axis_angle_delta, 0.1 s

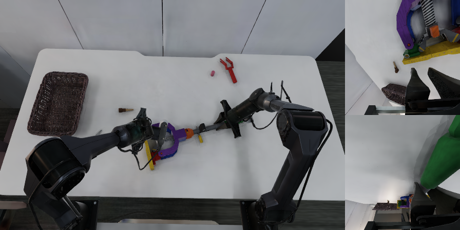R 338 -209 21, -12 52 -84, -97 -26 -2, 21. L 287 123 92, 33 17 -93, -94 18 -30, 35. Camera -9 15 903, 41 -3 -91, -1 -100 3

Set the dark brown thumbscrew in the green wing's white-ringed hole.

right position: 0.0 0.0 0.0; gripper: 0.0
left position: 1.4 1.0 0.0; rotation: -0.32 0.00 0.95 23.8
